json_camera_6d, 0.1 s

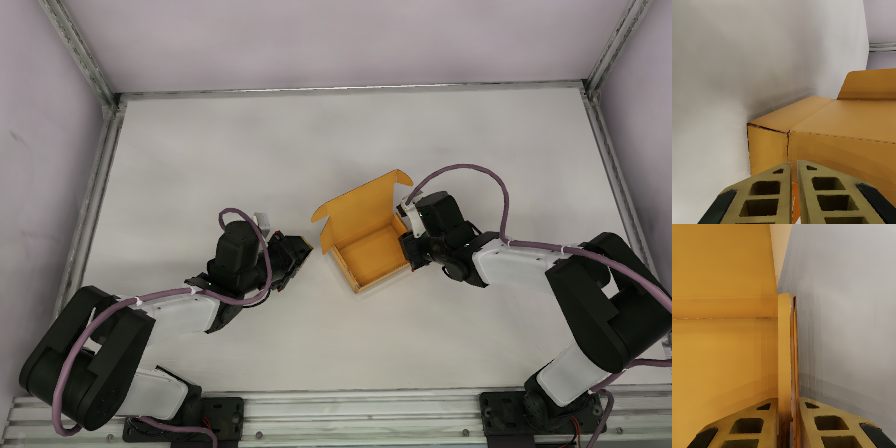R 148 30 1020, -29 -10 95, 88 -42 23, 7. L -54 48 966, 66 -26 71, 42 -65 -63, 0. Camera 943, -3 -48 -87
{"right": {"position": [0.148, 0.030, 1.020], "rotation": [-0.373, -0.905, -0.206, 0.880, -0.415, 0.230], "gripper": 0.007}, "left": {"position": [-0.054, 0.048, 0.966], "rotation": [-0.627, -0.710, 0.320, 0.417, -0.653, -0.632], "gripper": 0.000}}

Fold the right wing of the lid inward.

{"right": {"position": [0.148, 0.030, 1.020], "rotation": [-0.373, -0.905, -0.207, 0.880, -0.415, 0.230], "gripper": 0.005}, "left": {"position": [-0.040, 0.044, 0.960], "rotation": [-0.593, -0.736, 0.328, 0.412, -0.627, -0.661], "gripper": 0.000}}
